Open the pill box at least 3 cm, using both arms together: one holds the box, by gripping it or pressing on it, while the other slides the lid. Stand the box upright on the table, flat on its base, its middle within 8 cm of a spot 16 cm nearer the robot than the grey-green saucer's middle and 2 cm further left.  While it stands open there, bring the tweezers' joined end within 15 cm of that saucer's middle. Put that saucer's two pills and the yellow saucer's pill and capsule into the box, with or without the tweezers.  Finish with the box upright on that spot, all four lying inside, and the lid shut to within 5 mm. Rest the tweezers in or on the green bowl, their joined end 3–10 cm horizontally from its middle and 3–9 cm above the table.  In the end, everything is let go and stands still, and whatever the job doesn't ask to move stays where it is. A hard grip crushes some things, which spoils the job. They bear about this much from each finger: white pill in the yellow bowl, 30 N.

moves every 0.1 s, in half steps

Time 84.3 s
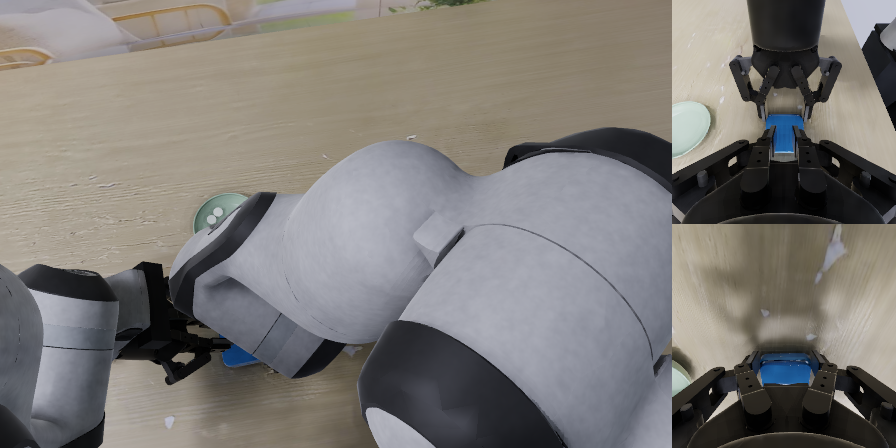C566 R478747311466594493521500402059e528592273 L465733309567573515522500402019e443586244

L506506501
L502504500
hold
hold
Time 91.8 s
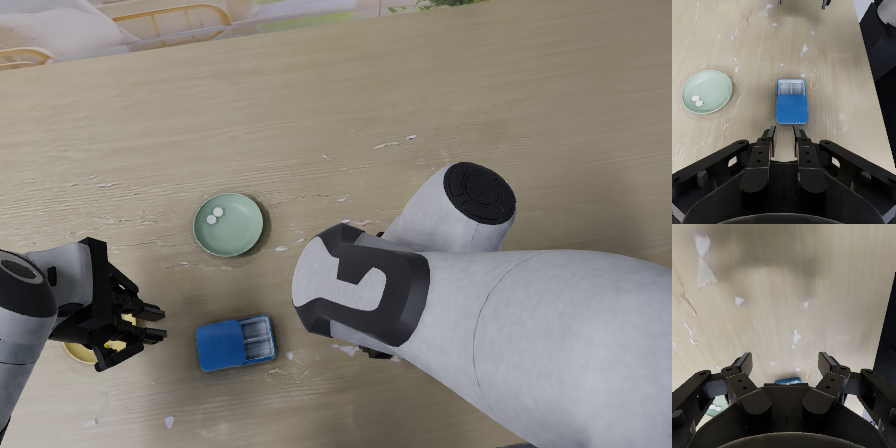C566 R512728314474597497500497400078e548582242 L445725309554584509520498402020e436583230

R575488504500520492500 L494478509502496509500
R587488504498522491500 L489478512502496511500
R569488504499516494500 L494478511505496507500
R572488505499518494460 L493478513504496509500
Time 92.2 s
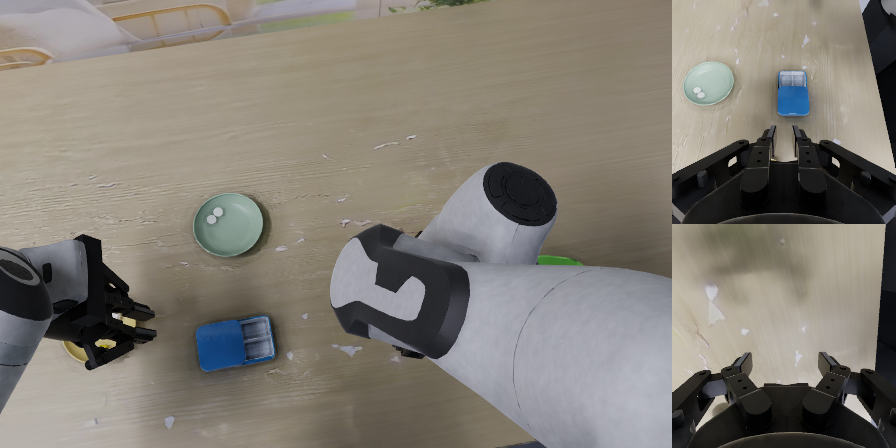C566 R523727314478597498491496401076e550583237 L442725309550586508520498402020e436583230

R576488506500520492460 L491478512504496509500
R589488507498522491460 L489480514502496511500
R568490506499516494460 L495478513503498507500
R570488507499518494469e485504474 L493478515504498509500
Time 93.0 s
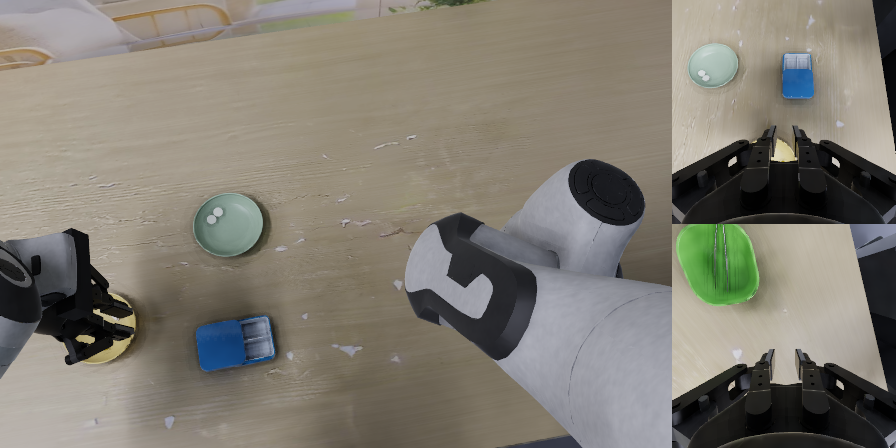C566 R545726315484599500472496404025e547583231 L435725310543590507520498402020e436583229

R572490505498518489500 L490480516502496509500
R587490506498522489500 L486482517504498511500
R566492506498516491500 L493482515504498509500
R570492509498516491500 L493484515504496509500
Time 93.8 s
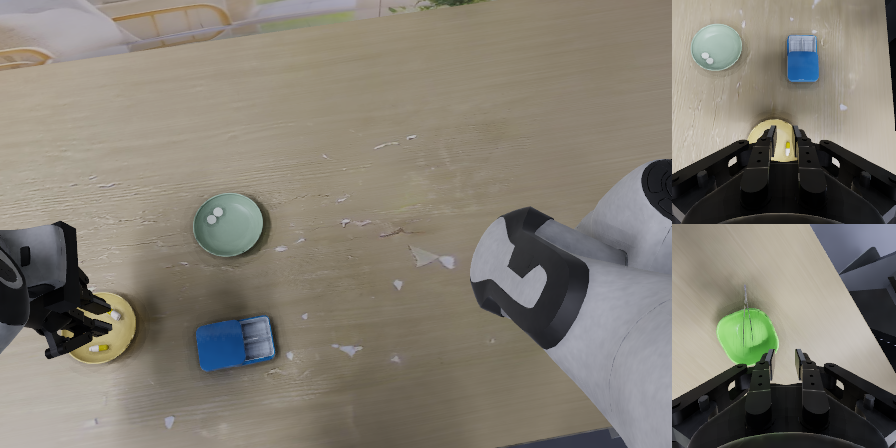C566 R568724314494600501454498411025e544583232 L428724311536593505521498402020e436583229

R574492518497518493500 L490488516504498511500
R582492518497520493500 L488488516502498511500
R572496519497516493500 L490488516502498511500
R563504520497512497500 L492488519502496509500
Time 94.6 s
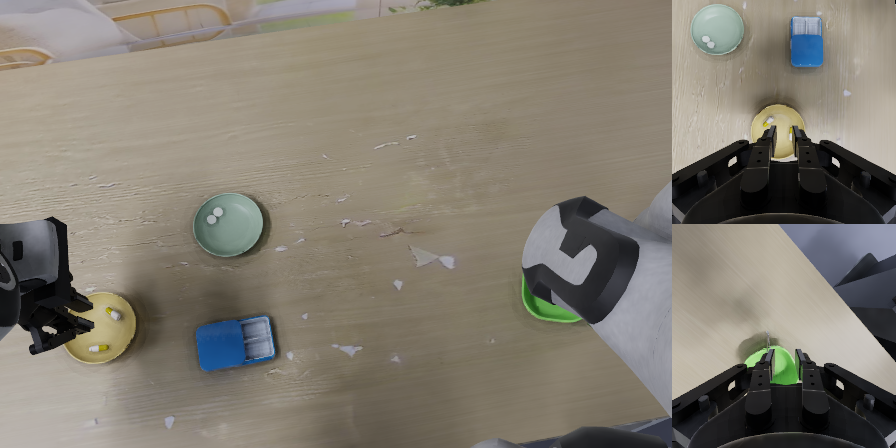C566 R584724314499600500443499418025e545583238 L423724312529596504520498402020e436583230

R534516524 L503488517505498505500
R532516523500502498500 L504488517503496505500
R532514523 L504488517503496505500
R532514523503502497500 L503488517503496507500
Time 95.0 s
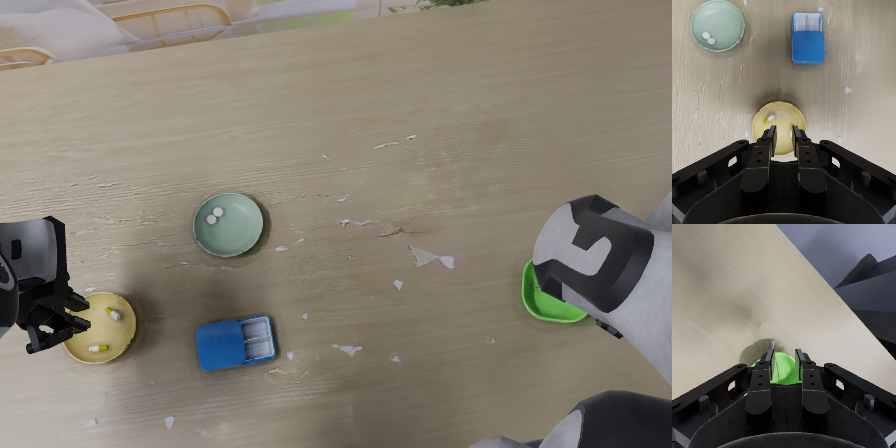C566 R587725314499600499442499419025e547582240 L421724312527596503521498402020e436583230

R526514524 L505488515505498505500
R520512523 L509488516505498505500
R516510522 L511488517505498503500
R514508521 L511488515505498503500
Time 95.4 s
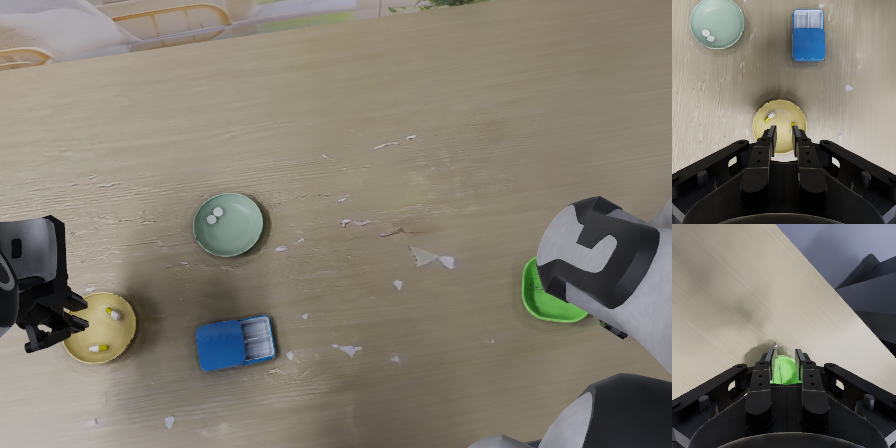C566 R589725314499600499441499419025e548582242 L421724312526596503520498402020e436583230

R514506521 L511488515505496503500
R514506521 L510488512
R512506519 L509490508
R507506514 L506490501
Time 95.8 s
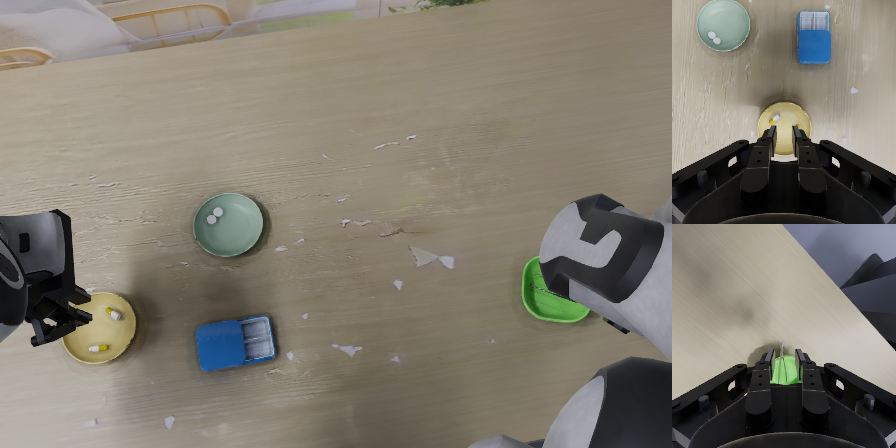C566 R590726316500600500441500419025e549582244 L422723314525597505522499402020e436583230

R502504509 L502492498
L503494497
L503498495
L503500495
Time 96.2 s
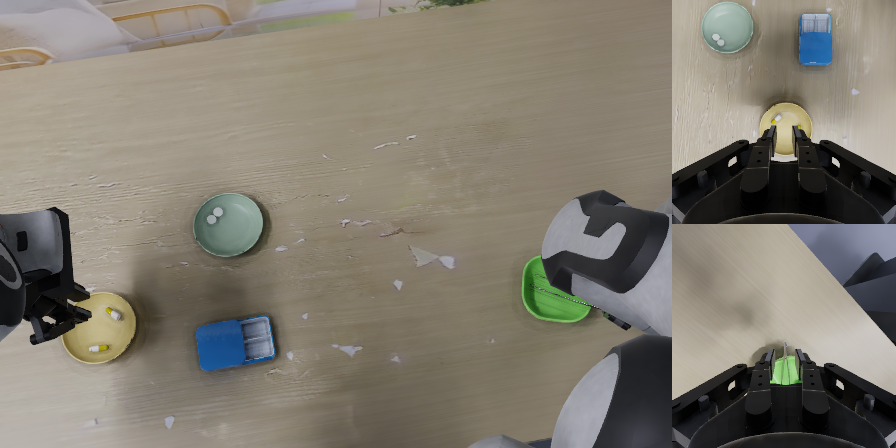C566 R591727317500600500441500419025e551582246 L422722314525597506522501402020e436583229

R498496498 L503502495
R498496498
R498496498
R498496498
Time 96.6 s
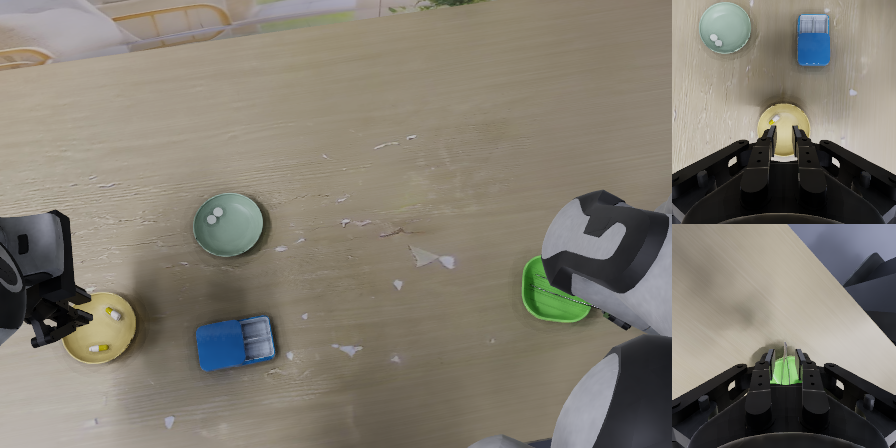C566 R591727317500600500441500419025e551582246 L422722313525597506522500402020e436583229

R498496498
R498496498
R498496498
R498510498
R497524497
R497532497
R497538497
R496540499
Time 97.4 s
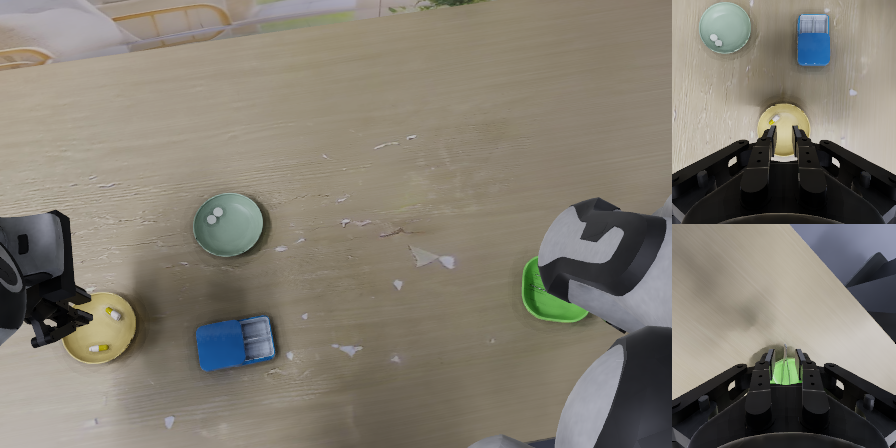C566 R591728317501600501441501419025e552582247 L422722314525597506522500402020e436583229

R498538500
R498536502
R498536502
R498532502
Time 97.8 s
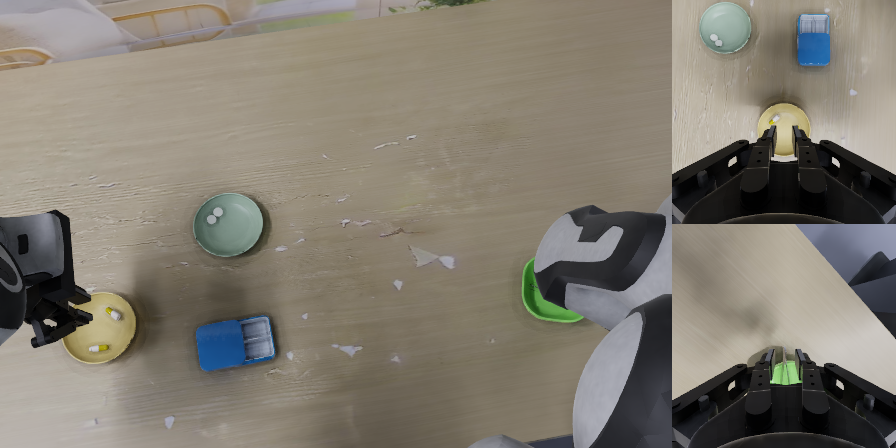C566 R590732317501600501441501419025e554583251 L422722314525597506522500402020e436583229

R500526500
R500522500
R500516502
R502514502
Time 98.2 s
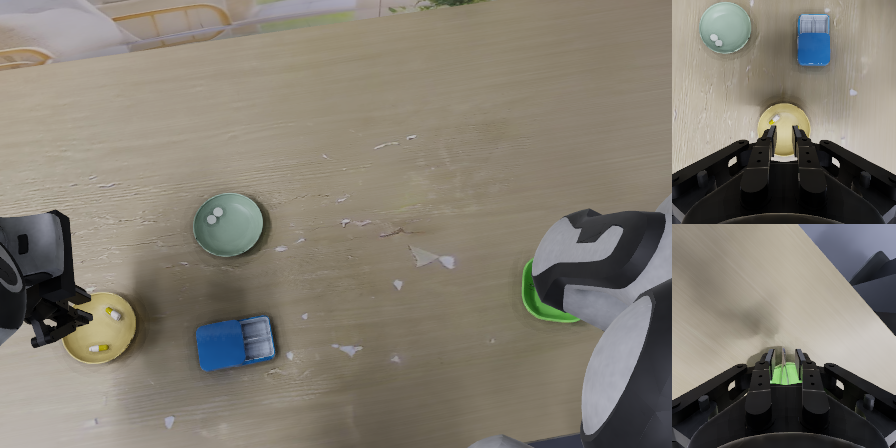C566 R590733317501600501441501419025e555583252 L422722314525597506522500402020e436583229

R502512502
R502512502
R502512502
R502510502
R502506502
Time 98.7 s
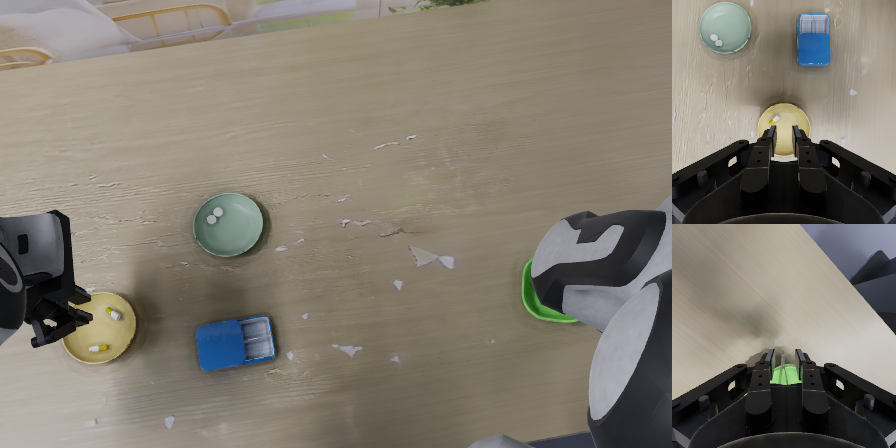C566 R590735316500600500441500419025e556583254 L422722314525597506522500402020e436583229

R502502502
R502498502
R502496502
hold
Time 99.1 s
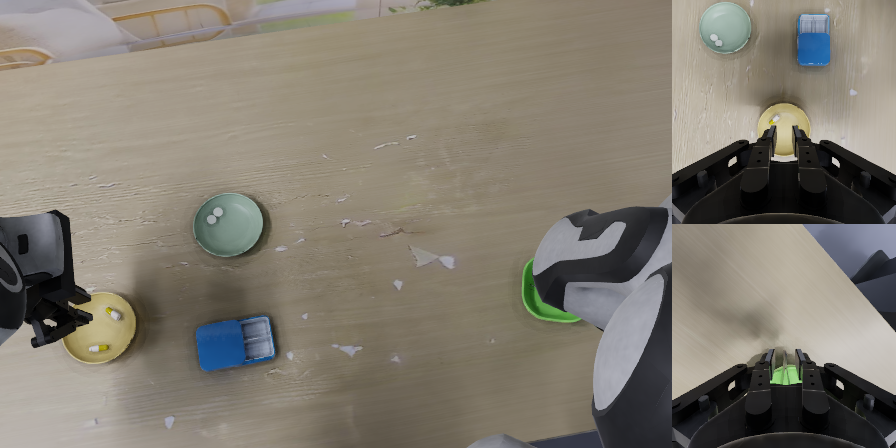C566 R590735317500600500441500419025e557583255 L422722314525597506522500402020e436583229

hold
hold
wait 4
R498498498498500500475
R498498498498500500475
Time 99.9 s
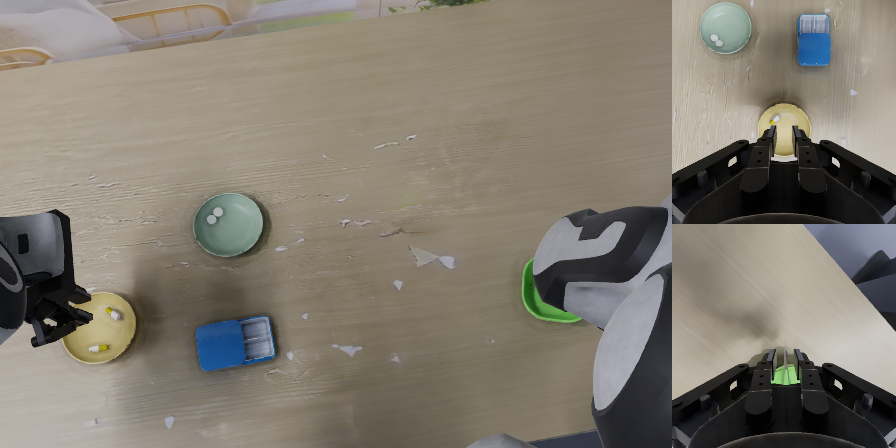C566 R591735317500600500441500419017e557583255 L422722314525597506522500402020e436583229

R498498498498500500478
R498498498500502502487
R498498498500502502494
R498498498500502502494
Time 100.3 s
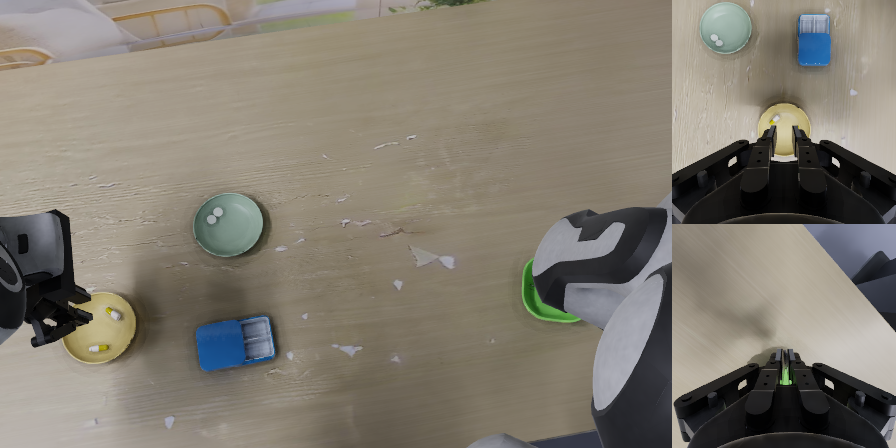C566 R590735317500600500441500419006e557583255 L422722314525597506522500402020e436583229

R498498498500502502494
hold
hold
hold
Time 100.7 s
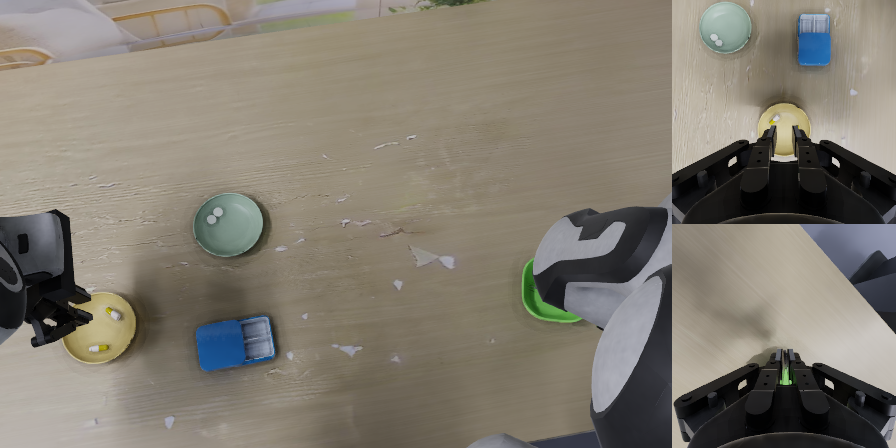C566 R590735317500600500441500420006e556583254 L422723314525597506522500402020e436583229

hold
R500452502
R500406502
R467388511
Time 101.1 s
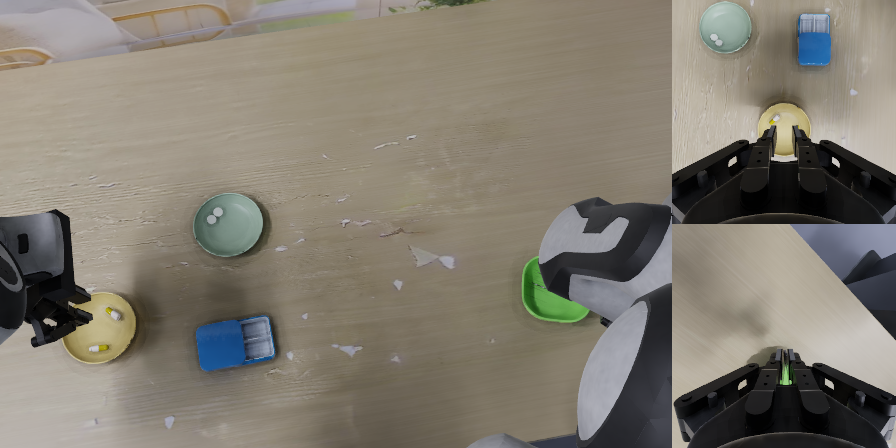C566 R590730317498600498439498421006e553583250 L422723314525597506522500402020e436583229

R434388521505496497494
R405426525505492497494
R391464524503492497494
R391494520501492496494
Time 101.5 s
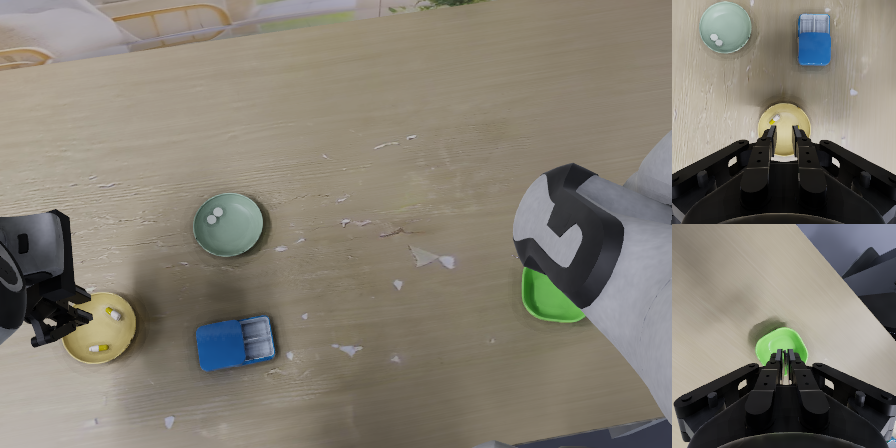C566 R579717322499600500442500418006e543583236 L422723314525597506522500402020e436583229

R421510508
R425514508500494500494
R424514512500494500494
R412512520500492500494
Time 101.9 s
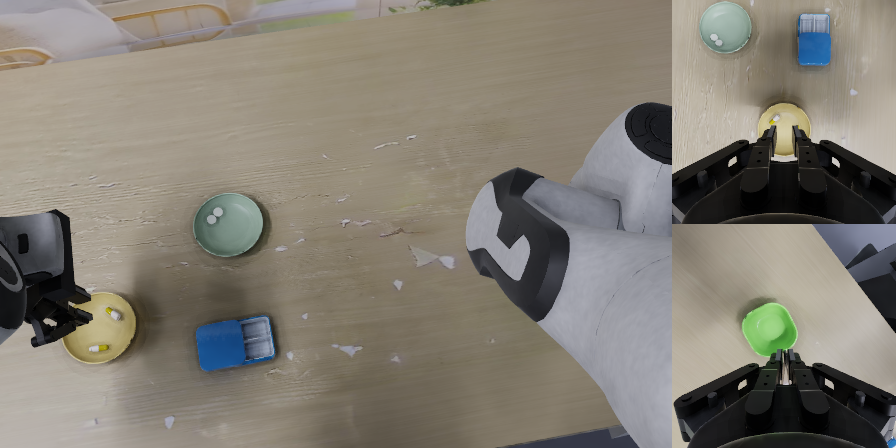C566 R567718323499600500445499416006e542583235 L422723314525597506522500402020e436583229

R427512517500494498494
R422512520500494498494
R419514526502492500494
R407514531502492500494
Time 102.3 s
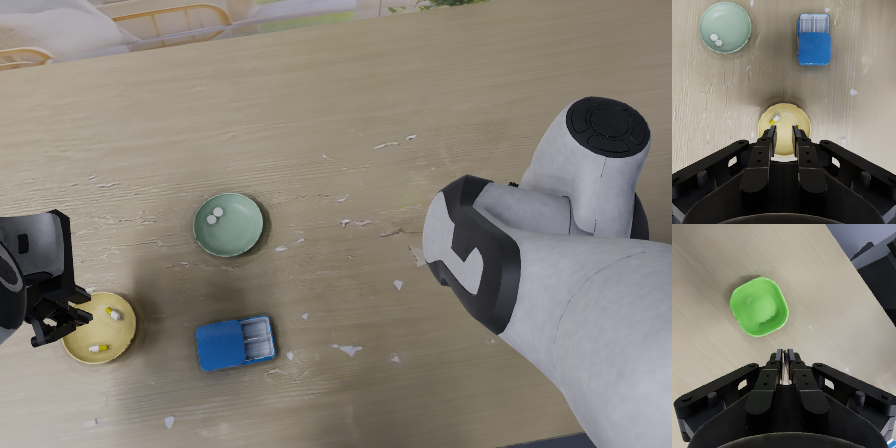C566 R556718325500600499449499414006e541583234 L422723314525597506522500402020e436583229

R424514529502494500494
R420516532502494500494
R415518533502492502494
R404520537502492502494
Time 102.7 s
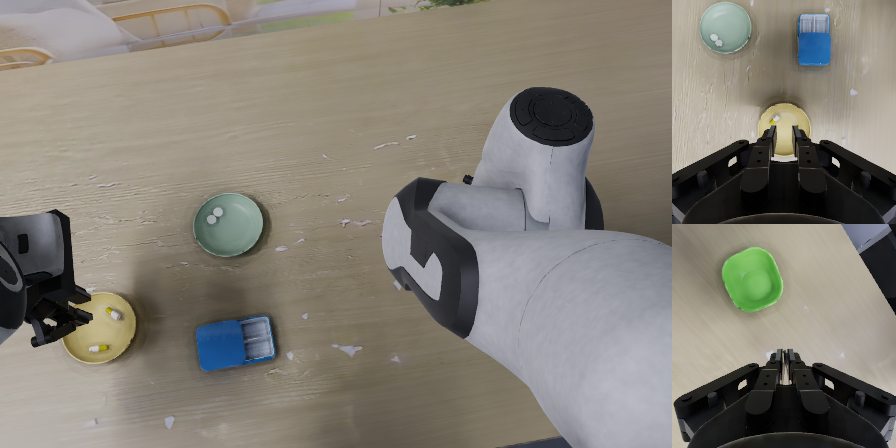C566 R545719328501600499453500412006e541583236 L422723314525597506522500402020e436583229

R421520532502494502494
R417520533502494502494
R413522534502494502494
R402522538502492502494
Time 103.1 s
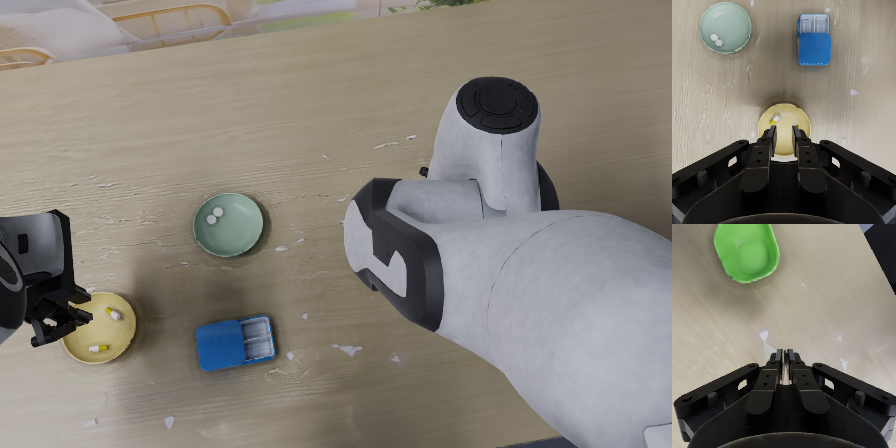C566 R534719331501600499456499410006e541583240 L422723314525597506522500402020e436583229

R420520532502492502494
R417520533502492500494
R415522535502492500494
R404522539502490500494
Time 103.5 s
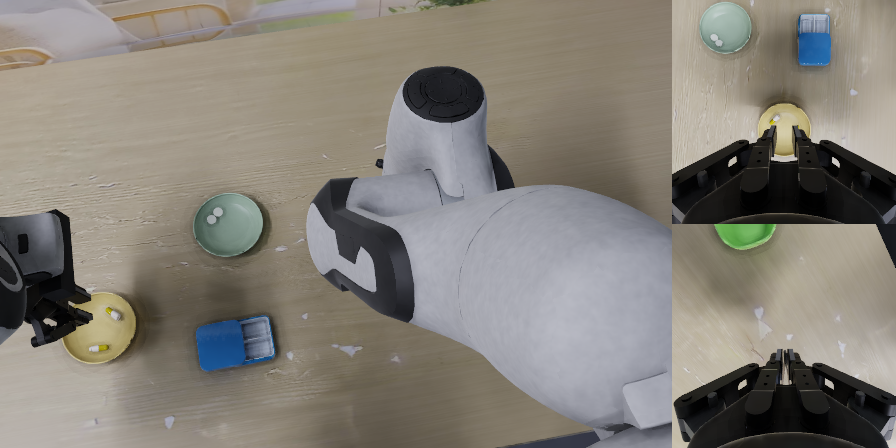C566 R525720333500600499459499409006e541583245 L422723314525597506522500402020e436583229

R420522532502492500494
R415522533502490502494
R411522534502490502494
R400522538503490503494
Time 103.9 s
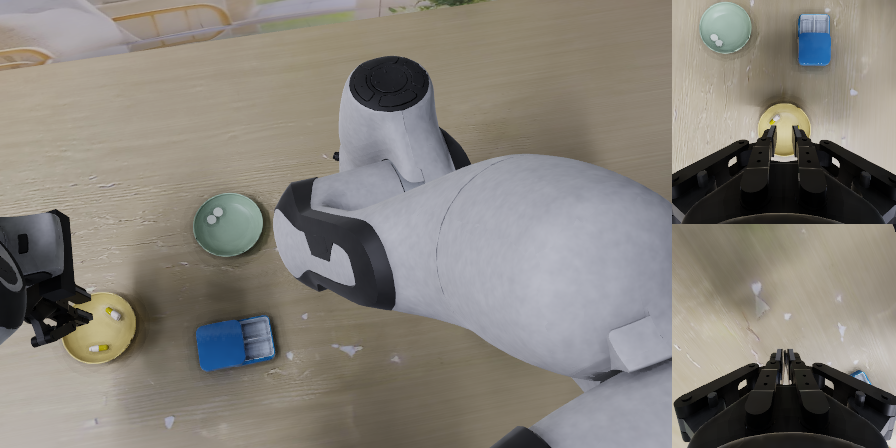C566 R512721337501600499463500407006e541584252 L422723314525597506522500402020e436583229

R416522531503492503494
R411524532501492504494
R407524531501492504494
R401524534501490504494
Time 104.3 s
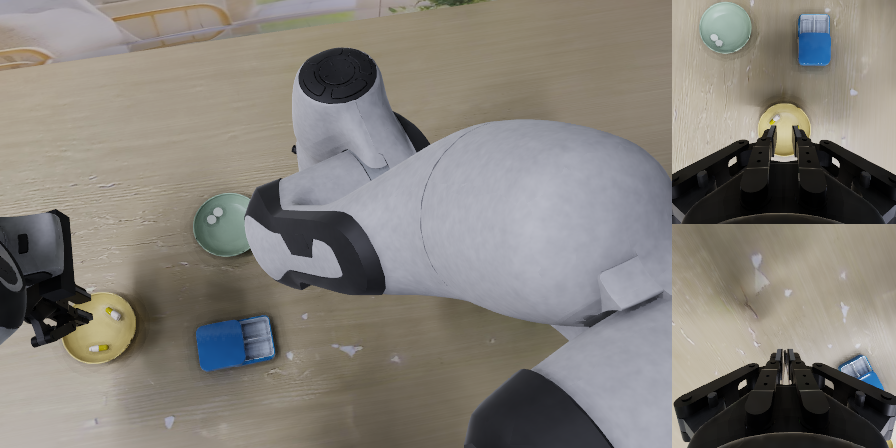C566 R502721340502600500467501406006e542585260 L422723314525597506522500402020e436583229

R412522528501492504494
R419522526499492504494
R429522524499494504494
R436520521500494502494
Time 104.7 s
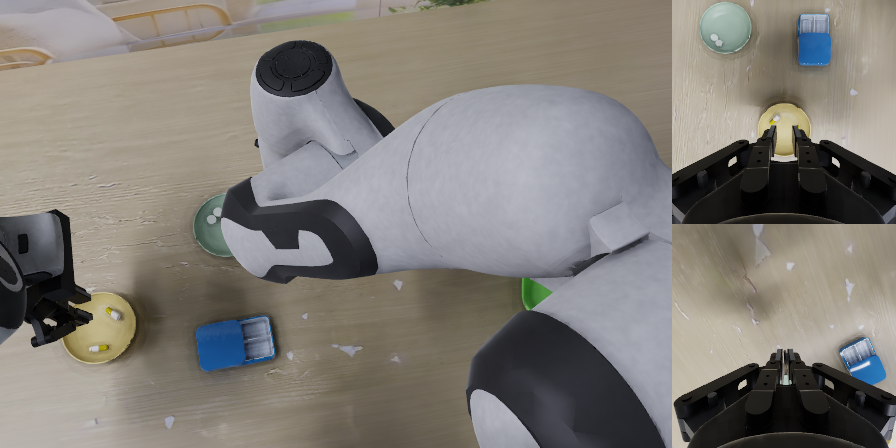C566 R492722343501600501471501404006e543586267 L422723314525597506522500402020e436583229

R443520518
R450518514
R458518514498496502494
R465518513
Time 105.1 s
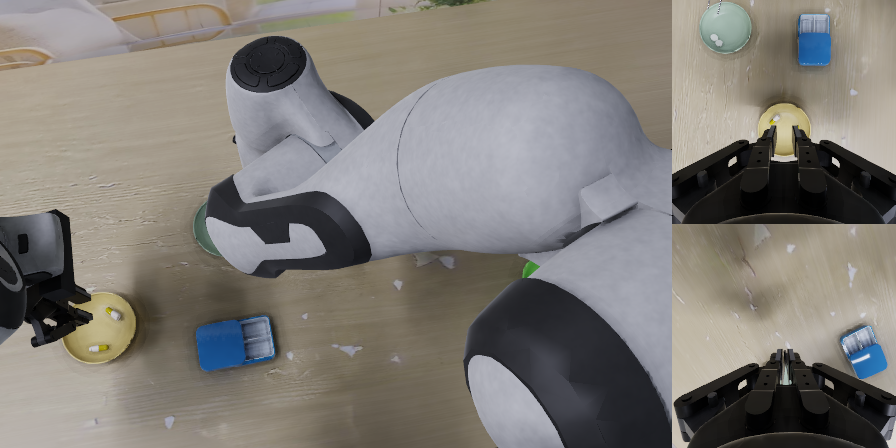C566 R486723345500600501472501404006e543588271 L422723314525597506522500402020e436583229

R469518512
R471518512
R469518510498496500494
R476516509
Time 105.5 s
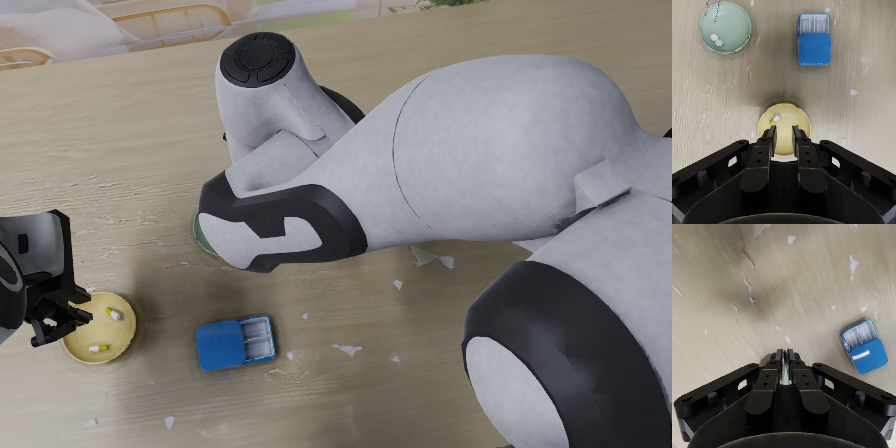C566 R483723345499600500473500404006e543589273 L422723314525597506522500402020e436583229

R480516508
R486516507
R488516508
R490516506
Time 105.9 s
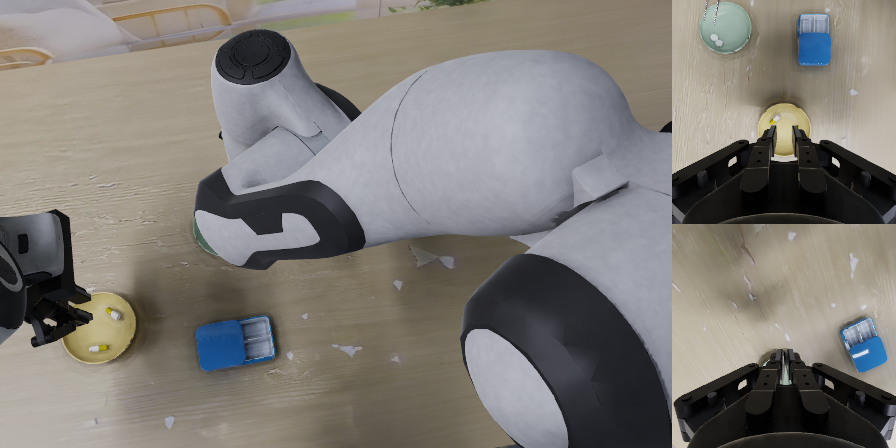C566 R482723346499600500473499404006e543589274 L422723314525597506522500402020e436583229

R490516506
R491514504
R491510502
R493506503
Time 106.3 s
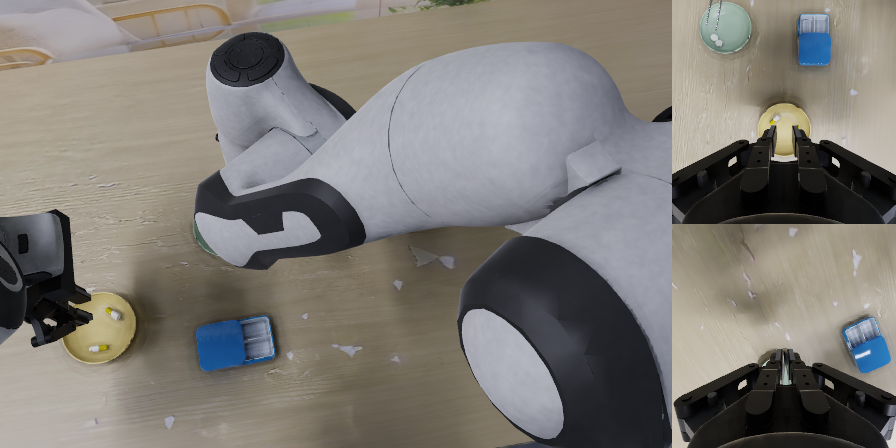C566 R481725346500600499474499403006e542590277 L422723314525597506522500402020e436583229

R497502503
hold
hold
hold
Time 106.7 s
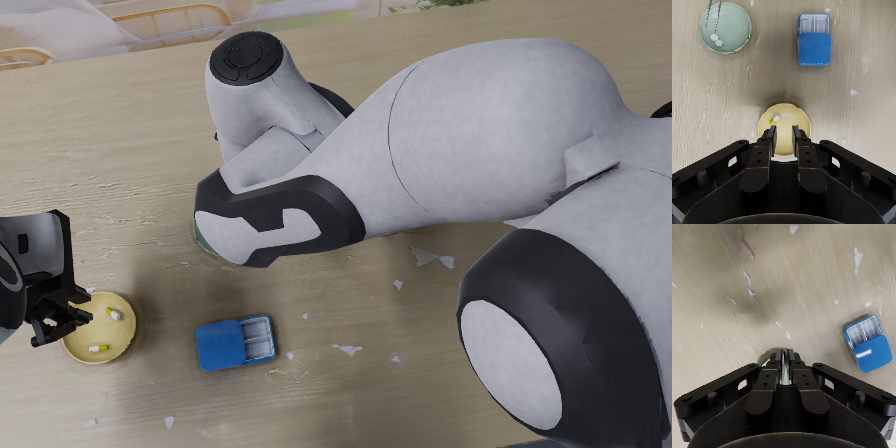C566 R481725347500600499474499403006e543591277 L422723314525597506522500402020e436583229

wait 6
R531496490502504500494
R559494482502506500494
R587492476502510500494
R577490476502508500494
R585488473502508500494 L512502511500500500527
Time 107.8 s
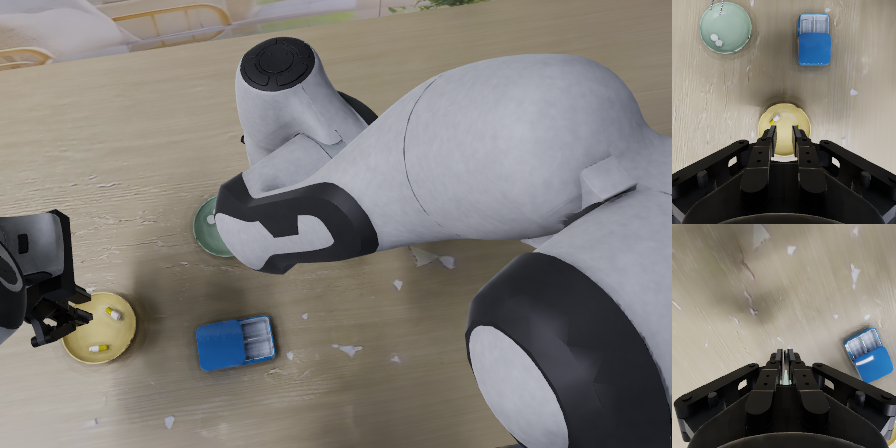C566 R489725345500600499469499405006e543588273 L422723314525597506522500402021e436583229

R588486470502508500494 L524504522500500500527
R597486466502508500494 L534506534500500500523
R580488472 L526508530498500500513
R584490473502506500494 L524510532497494503500
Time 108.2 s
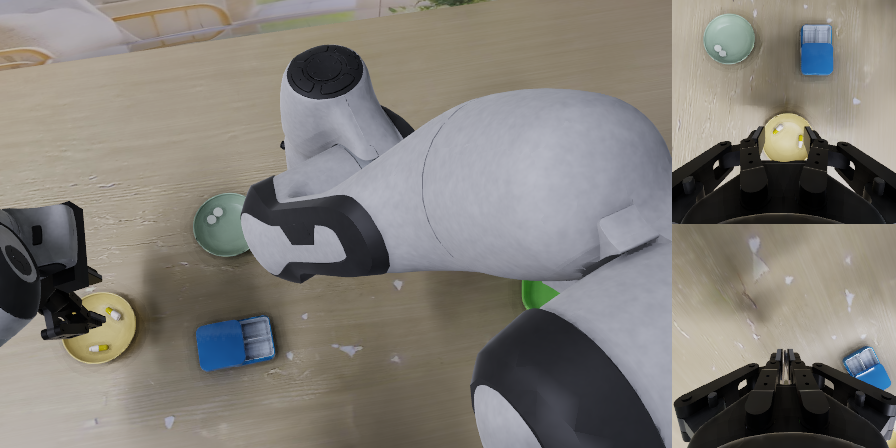C566 R500724342500600499465499406006e543586265 L426722317526596506521500402046e437583231

R588490470502506500494 L522512531495488505500
R599490468502508500494 L525512534494482507500
R579492474 L520510529496484507500
R582490473502506500494 L522510529496484507500
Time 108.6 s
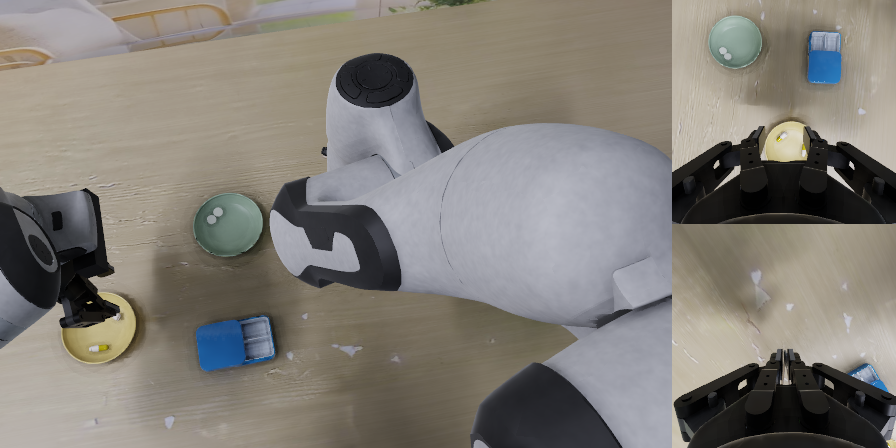C566 R511723339501600499461499408006e543584257 L430723320525597505526499403045e438584234

R584490471502506500494 L522510531496482507500
R597490468502508502494 L525510534496480509500
R579492474502506502494 L520510529498484508500
R582492473502506500494 L520512531496482509500
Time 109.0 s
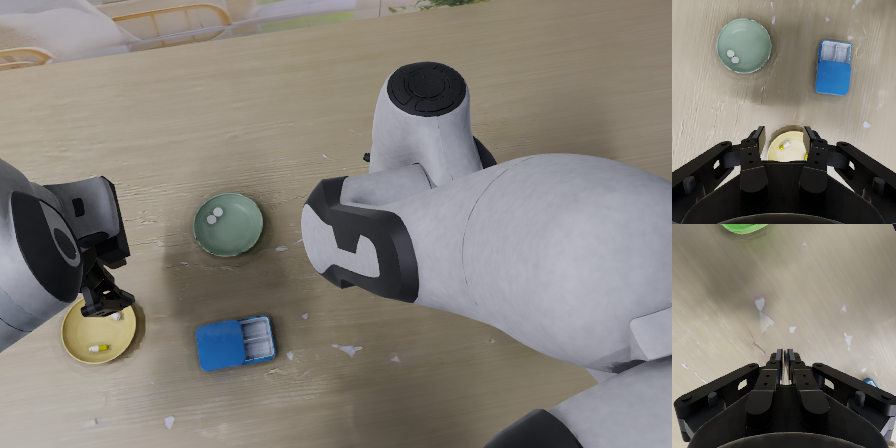C566 R523722336500600499457499410006e543583251 L434724323523597506533498406045e440584236

R584492469502506500494 L520512531496482509500
R593492465502508500494 L523512536496480509500
R576492471502506502494 L516510528496484509500
R578492470502506502494 L518510529496484509500
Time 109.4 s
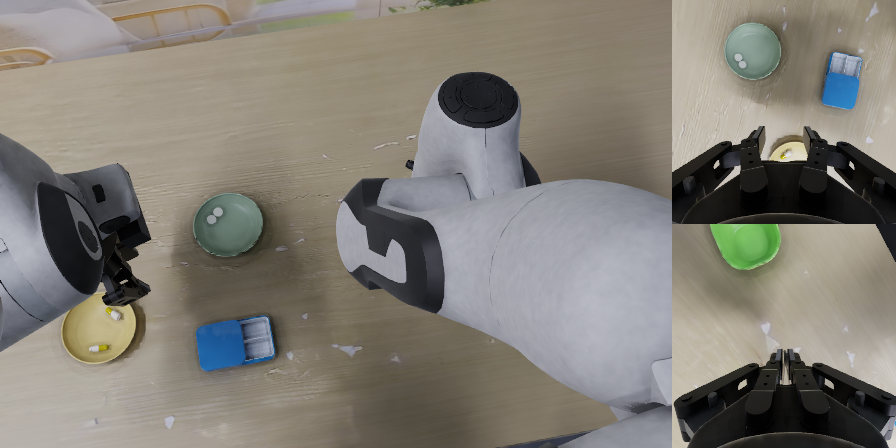C566 R534722333501600499453500412006e543583246 L437725326521598506540497409045e441585239

R582492469502508502494 L518510530496484511500
R593492465500508502494 L521510533496482511500
R574494469500506502494 L515510528497486512500
R575492467500506502494 L516510530497486512500
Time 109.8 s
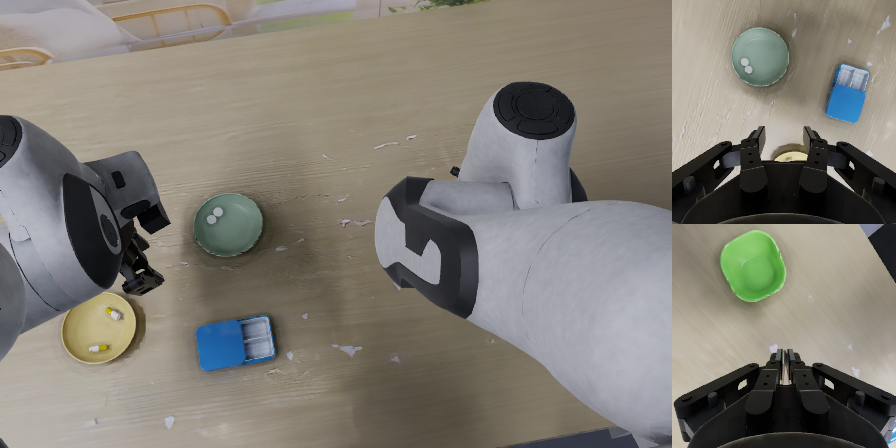C566 R545721331501600500449500414006e543583242 L441725330518598505547496412045e443585242

R577492465500508502494 L518512530497484512500
R590490462500508502494 L521512535496482511500
R571492466500506502494 L516510528498486510500
R575492465498506502494 L518510530498484510500
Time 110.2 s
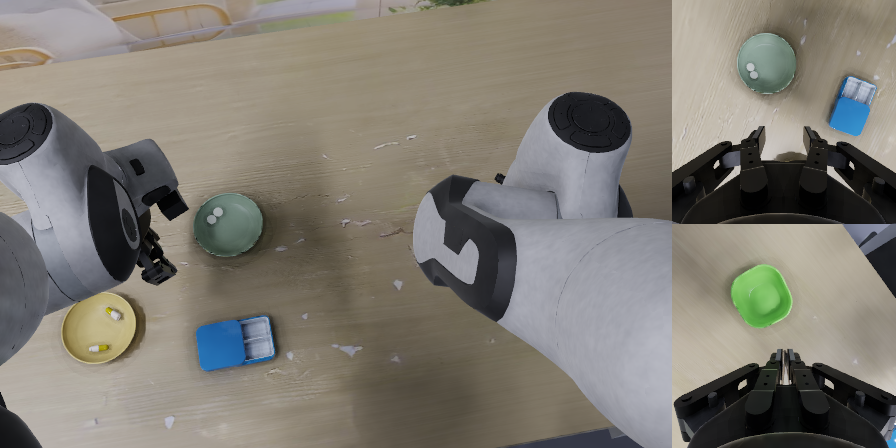C566 R556720328500600501445501417006e543583239 L444726333515599505553496415045e444586244

R577492463498506502494 L518512532497484512500
R590492460498508502494 L521510535497482512500
R573494465 L518510530498486510500
R575494463 L520510531498486510500
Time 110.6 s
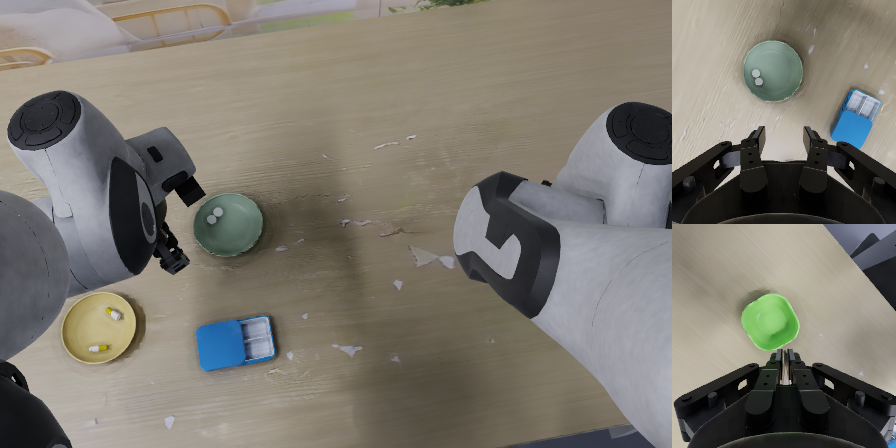C566 R567719325500600502441501420006e544583237 L447727336513599504559496419045e446587247

R578492461 L520512533497484512500
R591492458 L523512536496482511500
R571494464 L518510529498486510500
R573500463 L520510531496484509500
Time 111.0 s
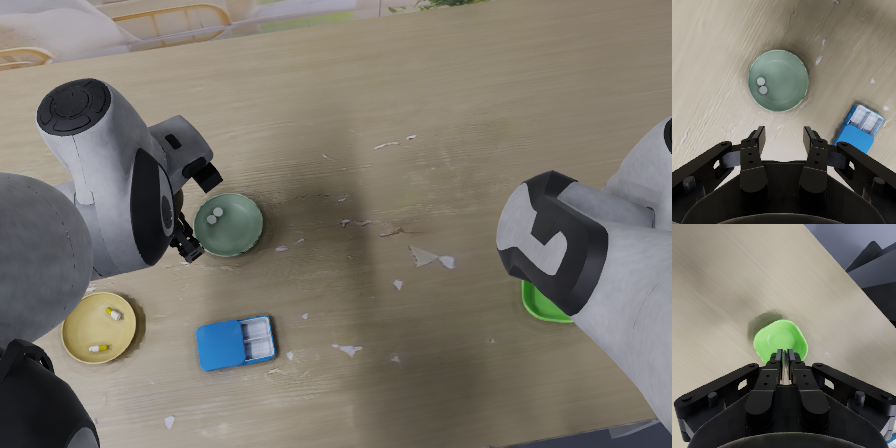C566 R578718322500600502440501420006e544583236 L451727340510599504564497423045e448588250

R575506463 L522510531496482509500
R582512462 L523510534496482511500
R566542467 L527512535494480511500
R544572477 L528512533494480511500
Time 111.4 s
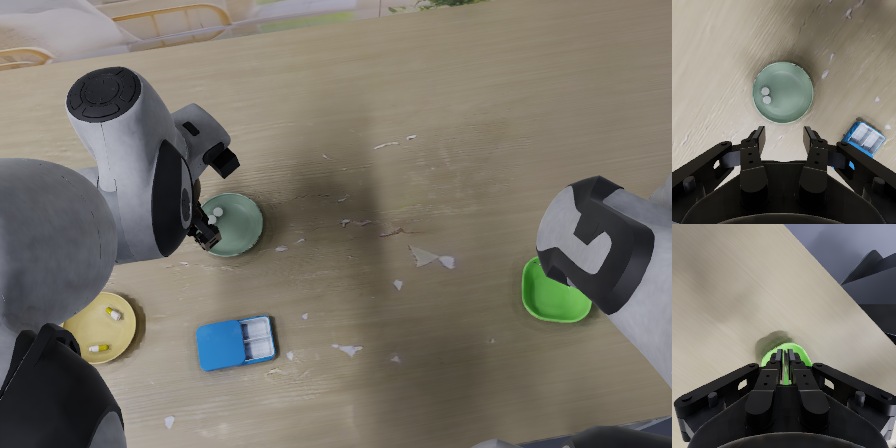C566 R588719319500600501440501420006e545583237 L454728343507600504570498428045e449590253

R523592487 L526512530494482511500
R510586490 L517510524494486509500
R508570491 L519516527492482510500
R508550493 L518518529492480510500
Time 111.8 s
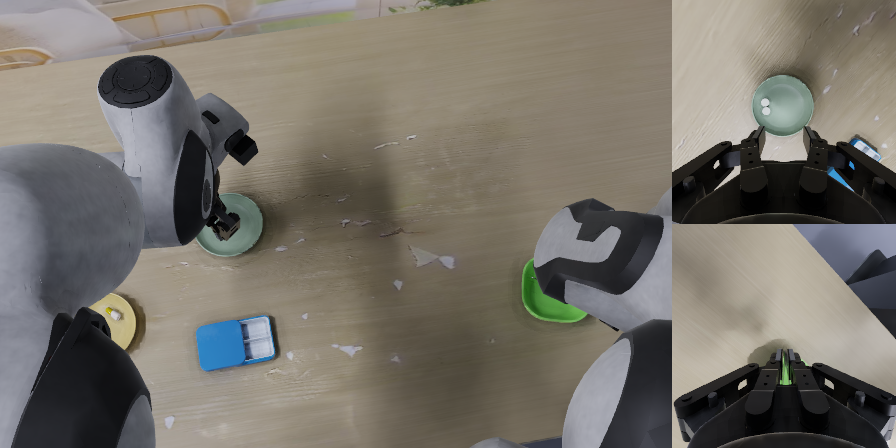C566 R589730317500600501440501420006e552582248 L459730347505600503576498435045e452592257

R509534496 L516518528494482511500
R511524498 L511524523494486509500
R511518498 L503528515494492509500
R511516498 L496528509496494507500
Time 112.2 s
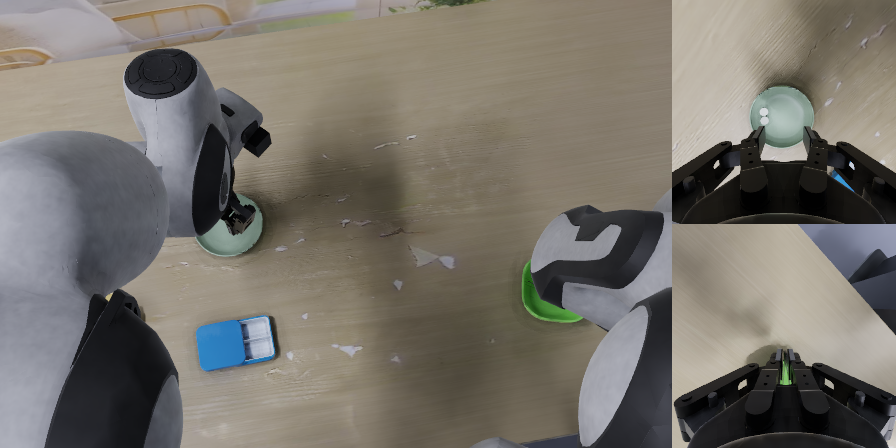C566 R589733317500600500441500419006e555583251 L462733350503600501579499439045e455594260

R511514498 L494526509496496507500
R511514498 L496524509497496505500
R511514498 L498522510499496506500
R511514498 L500522510
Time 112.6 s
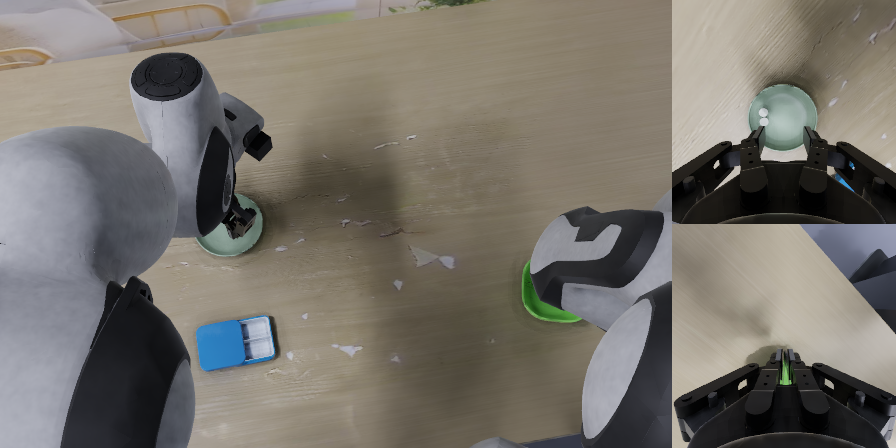C566 R589733317500600501441500419006e555583252 L461736350502600499579498439045e456596263

R511512498 L500518510
R511510498 L500512510
R511510498 L502508511
R511510498 L502504511
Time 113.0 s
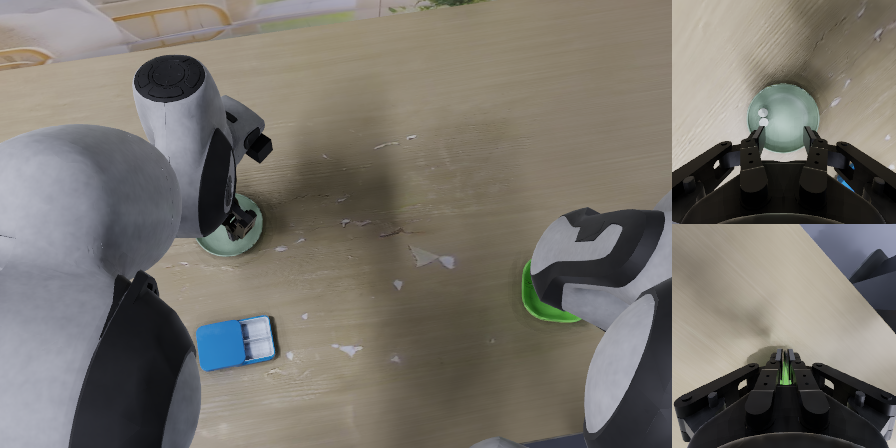C566 R589734317500600500441500419006e555583253 L461737350501600499579498439045e456597264

R508508500 L502504511
R506506501 L502504511
R502504502 L502504509
L501504506
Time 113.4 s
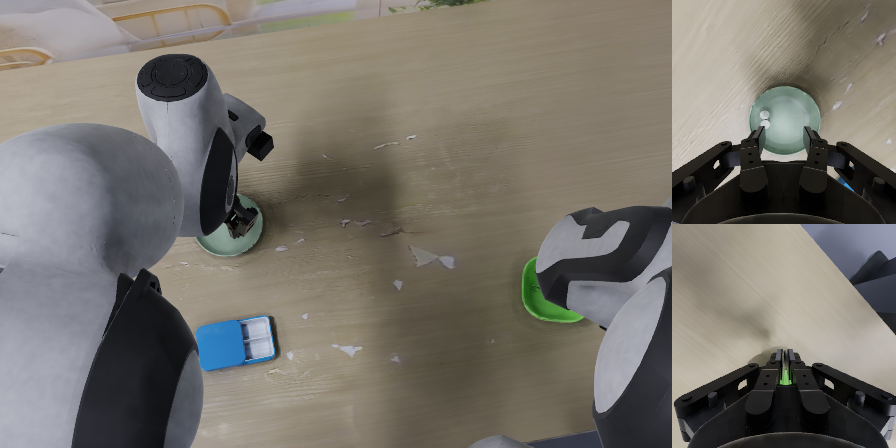C566 R591735317500600500441500419006e557583254 L461738351500600499580499441045e456597264

L501502504
hold
hold
hold
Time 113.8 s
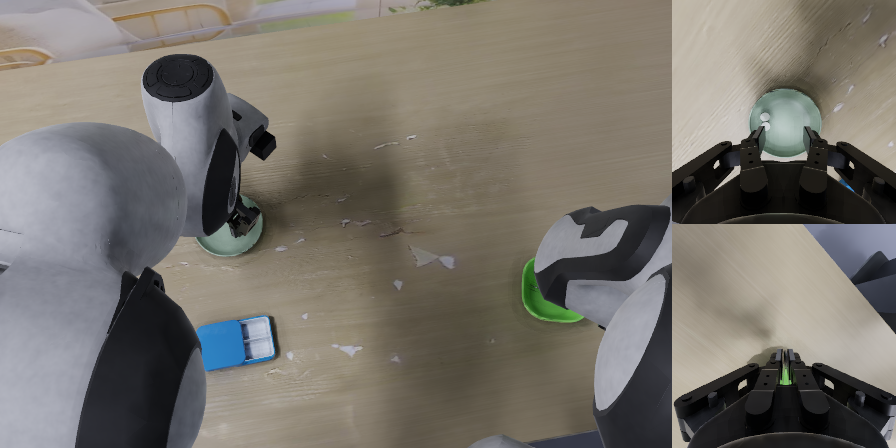C566 R591735317499600500442500419006e557583255 L462738351500600500580500441045e457597265

hold
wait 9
R500496498500502500518 L503506503
R500496498500502500518 L505514507
R500496498500502500517 L508522512500498498500
